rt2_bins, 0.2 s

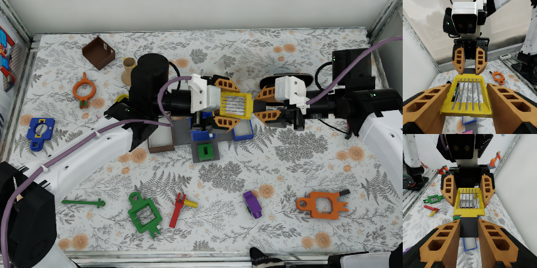R 332 -124 262, 16 92 -35, 96 -7 26, 25. L 335 -70 264, 1 -99 -14, -97 3 -26, 56. Camera 5 -2 845, 42 0 -91, -1 -100 -1

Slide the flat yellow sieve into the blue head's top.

0 128 128 128 128 128 128 216 128 128 128 128 128 128 66
